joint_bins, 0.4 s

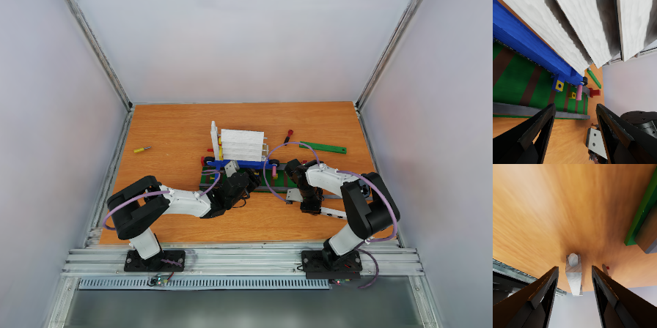R joints 25 90 46 -58 18 -47, 192 -272 29, -6 -37 -93, 97 -25 3, 46. L joints -58 97 40 28 -22 -74, 284 -36 105, 74 -50 -45, 8 -60 80, 58. Camera -173 -9 944, 52 0 -85, 0 -100 0

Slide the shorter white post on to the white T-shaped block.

128 128 128 128 128 128 124 128 128 128 128 128 128 161
